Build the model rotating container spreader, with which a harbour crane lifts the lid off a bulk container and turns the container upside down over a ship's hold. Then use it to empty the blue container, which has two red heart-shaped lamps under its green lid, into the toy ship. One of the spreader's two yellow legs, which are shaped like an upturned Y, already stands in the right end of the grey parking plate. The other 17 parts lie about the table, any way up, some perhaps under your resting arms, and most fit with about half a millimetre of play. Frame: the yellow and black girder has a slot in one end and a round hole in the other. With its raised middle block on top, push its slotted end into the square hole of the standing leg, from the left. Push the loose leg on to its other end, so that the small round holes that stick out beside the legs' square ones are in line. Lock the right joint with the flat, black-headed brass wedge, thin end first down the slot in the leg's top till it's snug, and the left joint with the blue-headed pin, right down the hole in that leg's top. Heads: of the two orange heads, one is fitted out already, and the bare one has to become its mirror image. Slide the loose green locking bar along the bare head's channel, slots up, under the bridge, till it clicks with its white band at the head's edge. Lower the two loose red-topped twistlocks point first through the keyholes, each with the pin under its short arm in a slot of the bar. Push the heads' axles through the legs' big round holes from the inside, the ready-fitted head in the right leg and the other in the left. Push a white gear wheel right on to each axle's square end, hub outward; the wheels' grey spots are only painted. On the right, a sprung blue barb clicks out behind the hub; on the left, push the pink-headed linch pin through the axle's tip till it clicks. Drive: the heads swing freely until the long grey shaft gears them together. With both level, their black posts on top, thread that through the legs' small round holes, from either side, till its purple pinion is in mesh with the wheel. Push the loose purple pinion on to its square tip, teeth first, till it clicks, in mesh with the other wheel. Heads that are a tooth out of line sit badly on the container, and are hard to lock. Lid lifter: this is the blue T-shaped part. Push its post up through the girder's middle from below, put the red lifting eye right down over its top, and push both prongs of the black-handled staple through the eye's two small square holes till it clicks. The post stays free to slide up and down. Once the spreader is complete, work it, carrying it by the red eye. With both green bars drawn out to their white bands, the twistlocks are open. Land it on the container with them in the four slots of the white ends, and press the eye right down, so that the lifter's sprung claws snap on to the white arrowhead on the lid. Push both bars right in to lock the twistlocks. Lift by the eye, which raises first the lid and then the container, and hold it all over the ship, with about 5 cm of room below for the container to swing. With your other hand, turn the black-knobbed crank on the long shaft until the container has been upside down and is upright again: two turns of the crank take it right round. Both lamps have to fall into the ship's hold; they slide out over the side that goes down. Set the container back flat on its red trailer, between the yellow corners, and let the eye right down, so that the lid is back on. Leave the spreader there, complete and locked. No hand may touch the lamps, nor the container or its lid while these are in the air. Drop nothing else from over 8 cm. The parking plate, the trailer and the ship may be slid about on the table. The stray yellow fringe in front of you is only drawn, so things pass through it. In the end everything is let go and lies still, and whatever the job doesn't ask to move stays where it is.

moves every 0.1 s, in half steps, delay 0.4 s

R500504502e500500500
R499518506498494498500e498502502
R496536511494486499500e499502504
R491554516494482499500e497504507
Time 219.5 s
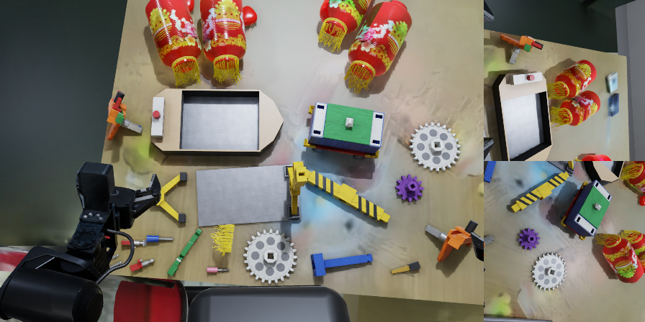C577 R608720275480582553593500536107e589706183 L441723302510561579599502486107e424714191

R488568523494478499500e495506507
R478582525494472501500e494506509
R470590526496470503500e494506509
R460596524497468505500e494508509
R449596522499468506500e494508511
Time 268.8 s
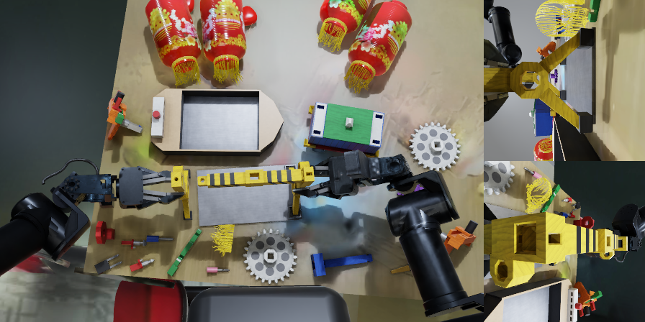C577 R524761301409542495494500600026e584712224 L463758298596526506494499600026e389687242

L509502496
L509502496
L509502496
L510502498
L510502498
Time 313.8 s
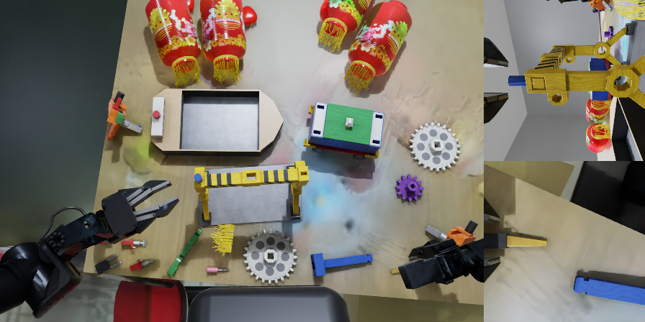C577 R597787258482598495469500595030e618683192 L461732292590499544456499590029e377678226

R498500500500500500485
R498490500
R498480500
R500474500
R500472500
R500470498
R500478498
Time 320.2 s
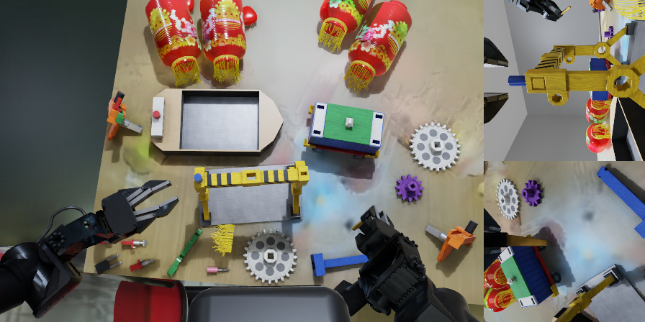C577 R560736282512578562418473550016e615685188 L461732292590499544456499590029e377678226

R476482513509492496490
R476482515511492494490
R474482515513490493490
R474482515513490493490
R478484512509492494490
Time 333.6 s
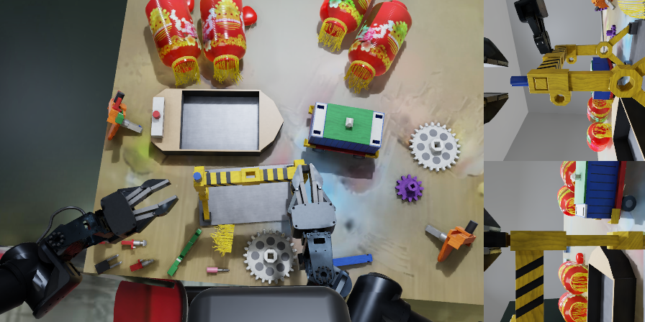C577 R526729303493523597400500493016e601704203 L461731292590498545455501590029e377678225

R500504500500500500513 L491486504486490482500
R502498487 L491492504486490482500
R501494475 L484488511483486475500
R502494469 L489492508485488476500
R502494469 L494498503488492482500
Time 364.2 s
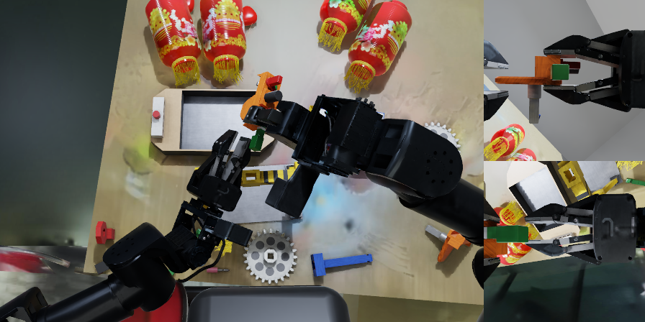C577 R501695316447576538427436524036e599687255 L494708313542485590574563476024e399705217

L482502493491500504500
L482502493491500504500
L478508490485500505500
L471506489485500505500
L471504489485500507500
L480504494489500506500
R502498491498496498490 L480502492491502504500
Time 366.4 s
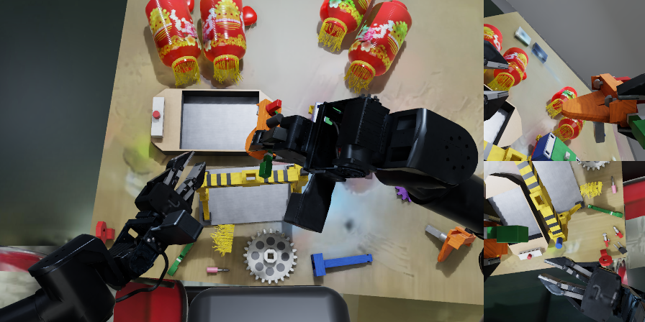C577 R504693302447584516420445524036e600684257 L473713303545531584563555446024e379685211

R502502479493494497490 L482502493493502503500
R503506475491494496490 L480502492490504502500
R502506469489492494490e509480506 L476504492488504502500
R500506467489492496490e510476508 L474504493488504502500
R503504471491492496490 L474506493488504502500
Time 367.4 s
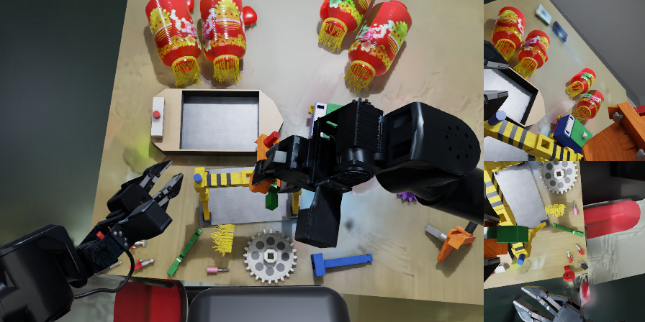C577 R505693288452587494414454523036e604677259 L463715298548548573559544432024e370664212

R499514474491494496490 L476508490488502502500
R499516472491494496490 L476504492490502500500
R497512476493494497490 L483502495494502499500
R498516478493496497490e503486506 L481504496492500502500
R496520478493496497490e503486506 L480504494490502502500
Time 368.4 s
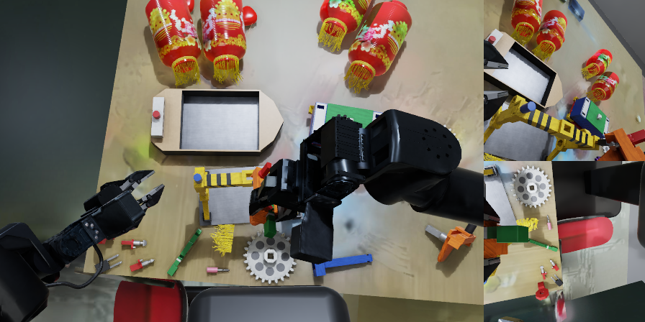C577 R504701277458588479410462522036e604675260 L454717294552560560553532422024e370661202

R497516484e501490504 L485502497494502501500
R500518490497498496490 L485502499496502499500
R496522489 L483504495492502500500
R493528487497498496490 L478504494492502500500
R493530485 L480502494492504500500
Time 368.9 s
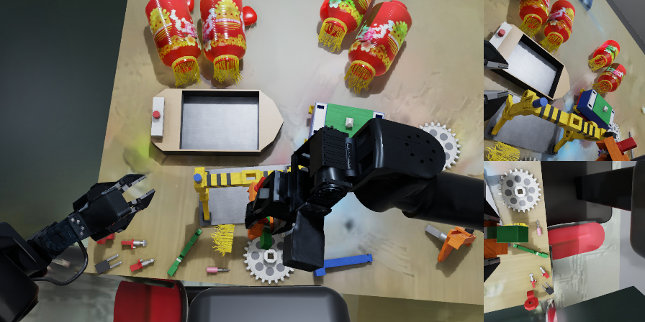C577 R502706273460588473409465522036e603676260 L450718292554564554551526418024e371662198

R493530485497498496490 L480504494492504500500
R495530483495498495490 L481504496492502500500
R495528483495498497490 L481504496492502500500
R495524487e496500503 L483502495494502501500
R494524491499500496490e495500505 L483502495494502501500
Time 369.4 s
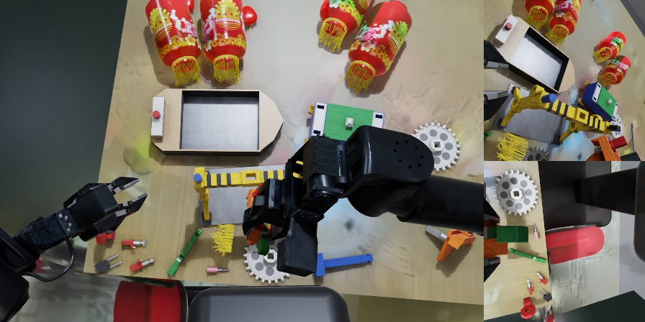C577 R502711271463588472408468521036e603677260 L447719290556567548548521415024e371662196

R497526494 L483504495494504499500
R495528493501498496490 L483504495494502499500
R494530491 L483504495492502500500
R494532491501498496490 L483502495492504500500
R494532491 L483502495494504499500
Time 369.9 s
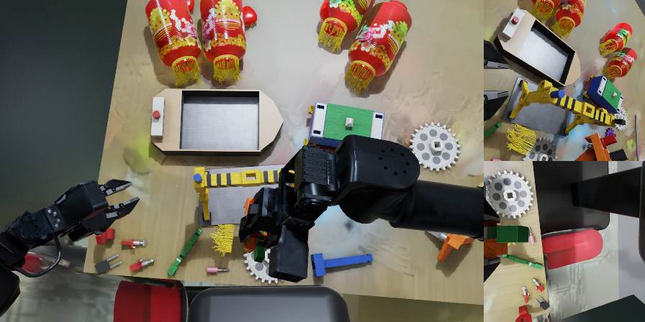C577 R500718268465589470407471522036e601678260 L444719288558570542545515412024e371661194

R494530489 L483502495494504499500
R494526491500500498490 L485504497494502501500
R497526493501498496490 L485500499496500501500
R495528495503498495490 L487496496496502501500
R495532495505498495490 L485494497496502501500
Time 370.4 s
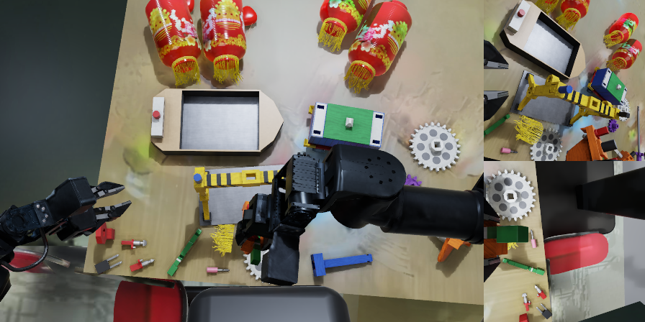C577 R499725267468590472406473521036e599681260 L440720287561572534541508409024e371661194

R495532495505498495490 L485494499496502501500
R495530495 L485496499496502501500
R495530495504500497490 L485496499494502501500
R495532495505500495490 L485496499
R497524493 L490496500498502498500
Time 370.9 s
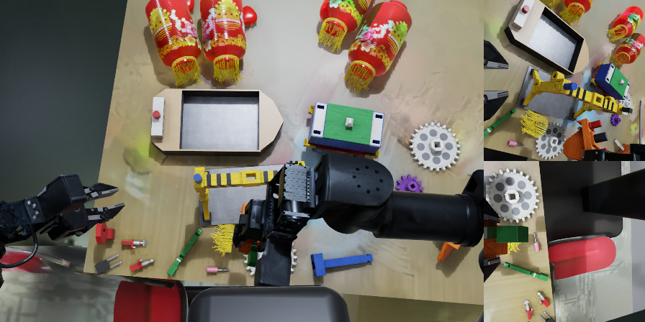C577 R498732267471593476405475520036e597683260 L437719286561573530539505408024e371660194

R497522496504496497490 L488488500498502500500
R498528500507496495490 L486480503498502502500
R498532498509496494490 L487476507500504502500
R498530498509498494490 L487474507
R498530498509498494490 L485474507498504502500
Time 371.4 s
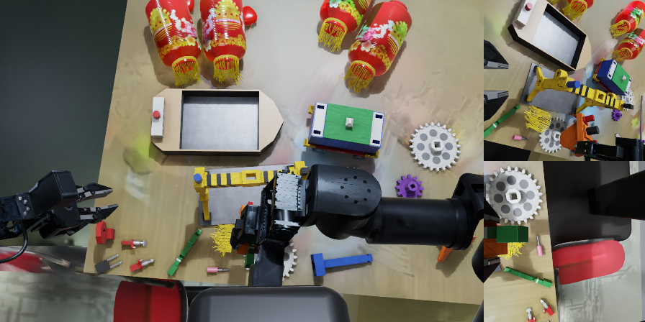C577 R497739267474594479404477519036e595685260 L434718285562574526537502407024e371660194

R498532498509496494490 L485474507
R497520496 L491482508
R499516496503498495490 L494482509500504502500
R500518502509496494490 L496478511500508502500
R502522502511496494490 L495472517501508504500
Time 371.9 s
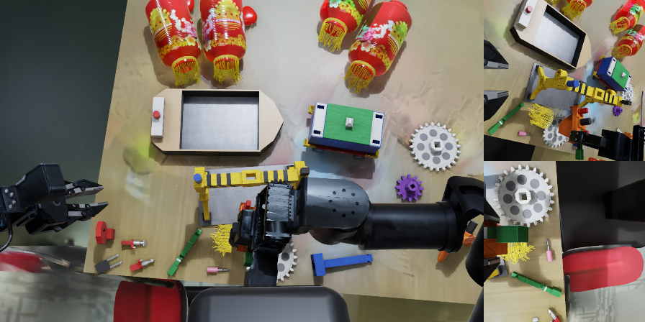C577 R497746268478597488403480515036e593687260 L431712285562575523534501406024e371659195

R502522500509496494490 L495472517501508504500
R502524502509496494490 L493472516503508504500
R502522500509496494490 L494474513503508504500
R502518502511494492490 L502480520501510506500
R504516501513494491490 L507484525501514506500
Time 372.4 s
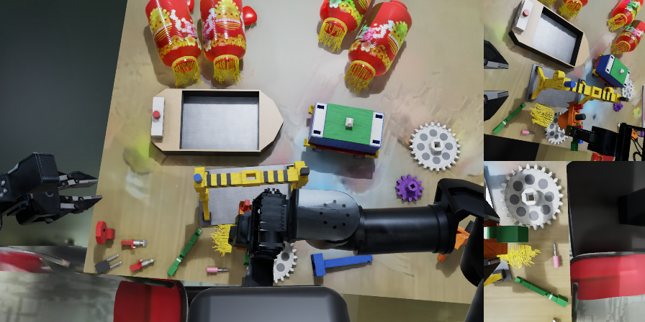C577 R497751269482598495402483511036e591688260 L430707288561577519528501404024e370657198

R505516505515494491490 L511486526501516506500
R505516505515492491490 L511490524499516506500
R502512502509494494490 L509492517499512506500
R504508501507496495490 L511500516501510504500
R505508505509496494490 L516506517501510504500
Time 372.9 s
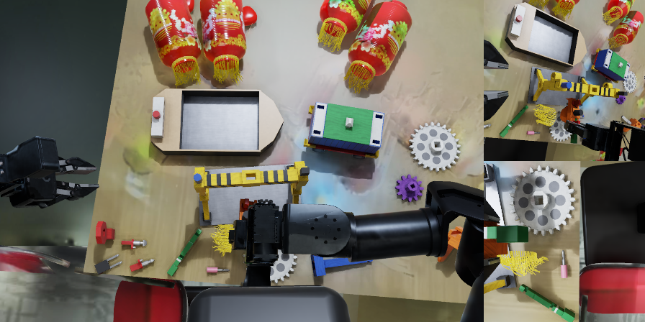C577 R497755271488599506401488506036e589690260 L431702292560579514519504402024e368653206

R505508505511494494490 L518510519499512506500
R505506505511494494490 L520512519499514506500
R505506503509494494490 L520512519501512506500
R505506503507496497490 L513510516499510504500
R505504503506496497490 L515512513499510504500
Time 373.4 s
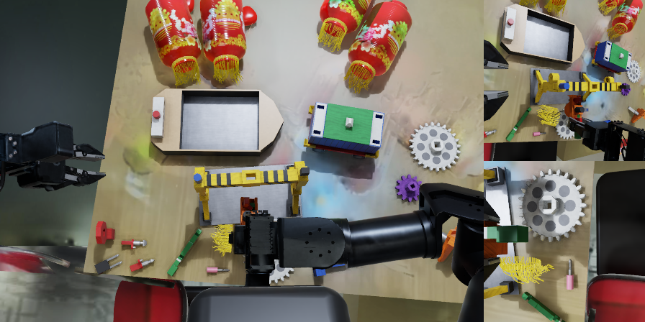C577 R498758272492599513400492502036e588690261 L434701297558581509509505401024e368648215

R503504506505498495490 L517516513499508504500
R503504507505498495490 L519518513499510504500
R501504506506496497490 L519518513499510504500
R503504507506496497490 L519518515499510504500
R503504507 L519518513499510504500
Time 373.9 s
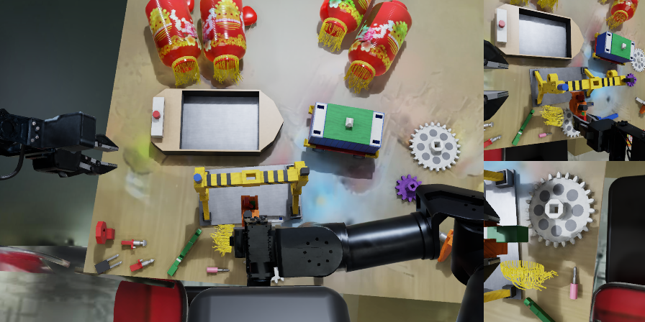C577 R499759273495598521400495497036e587690261 L439704302554584503497506400024e369642226

R502502508504498497490 L517518513501508504500
R502502508 L517520513501508504500
R500504510 L517522513499508504500
R500504512502498498490 L516522511499508504500
R500504512 L518522511499508504500
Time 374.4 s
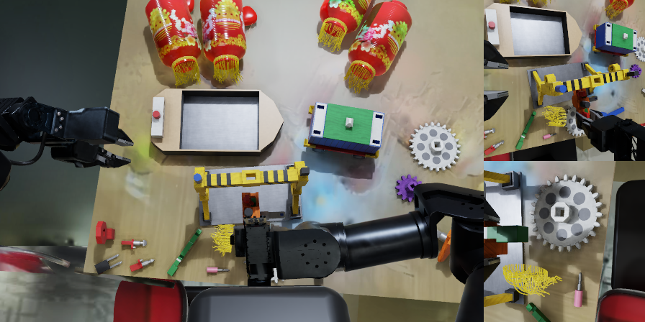C577 R500760275497597525400498496036e586690262 L444708305551586499488506401024e372639236

R500504512502498500490 L518522511501508504500
R501504514 L519522513501508504500
R501504514 L516522511499508504500
R500502512502500498490 L514518509499506504500
R498502513 L514518509500504502500
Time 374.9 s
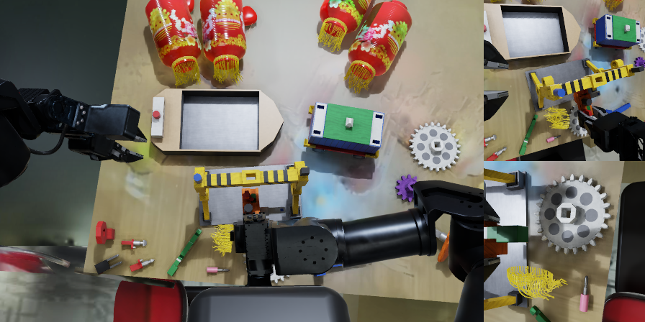C577 R500761278497597526400499495036e586690262 L448712308548587495481505402024e375637244

R499502515 L516520509500506502500
R499502518 L516522509501506504500
R498502519 L518522511501506504500
R498502519 L518522511498508502500
R497502517 L518522511498508502500
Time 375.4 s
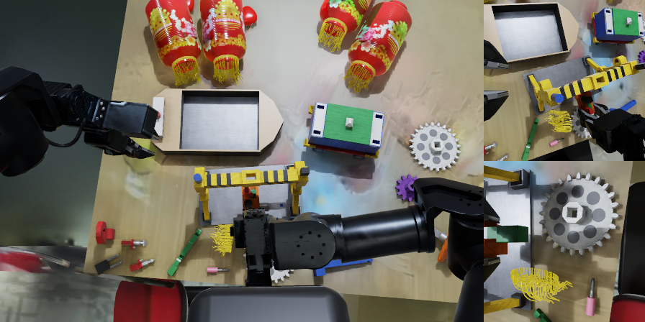C577 R500762280498596526400499494036e585689263 L453717311546589493475505403024e380636252

R497502517 L516522511501506504500
R499502515 L516520509501504504500
R499502516 L516520509500506502500
R499502516 L516520509500506502500
R498502519 L516522509500504502500
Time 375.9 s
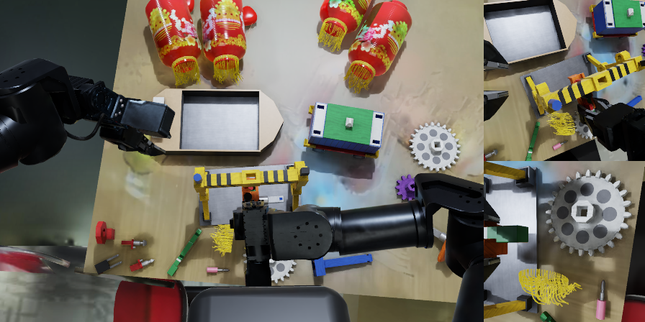C577 R500763284498596526400499494036e584689264 L457722313543590490469504405024e385636259

R498504519 L518522509500506502500
R498502519 L518522509500506502500
R499502516 L518522511501504504500
R497502517 L518522511501504504500
R499502516 L516520509500506502500
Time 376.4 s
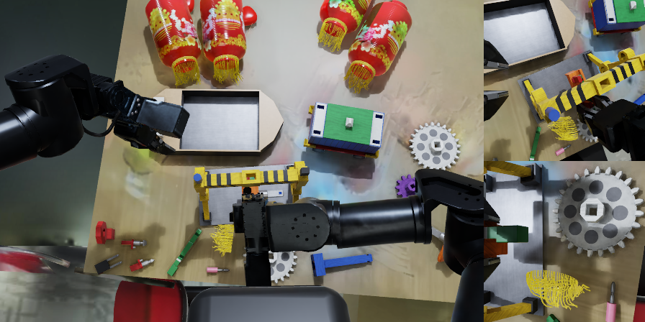C577 R500764288498596526400499494036e583688265 L461728315541591488464504407024e389638264

R502500510 L516522507
R505498505 L516524507500504502500
R507498503 L518524507
R509498502 L518522507500504502500
R509498502 L518522507500504502500
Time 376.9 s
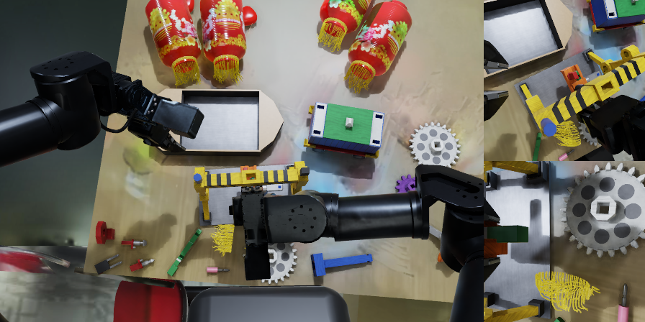C577 R500765291498596527400499494036e582687266 L466733317538591487460504408024e395640269

R509498502 L520524508500506502500
R509498502 L518524509
R508498500 L516522507498504502500
R504498501 L515522505
L517522505500504502500
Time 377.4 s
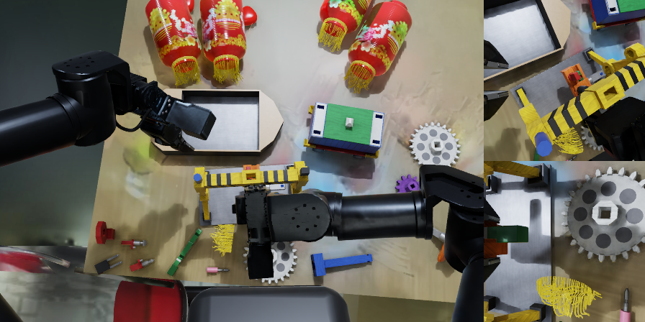C577 R501766292498596527400499494036e584687266 L470739319536592486457503410024e400643273

L517524505
L517524505500502502500
L517526505500504502500
L518524507
L518524507500502500500
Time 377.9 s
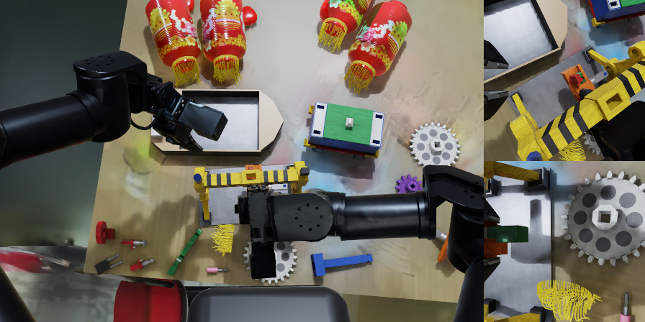C577 R502765292498596526400499494036e585687266 L473744320534593484454502411024e405646276

L515522505500502502500
L515522503
L515524503500502500500
L515526505
L515524505500502502500
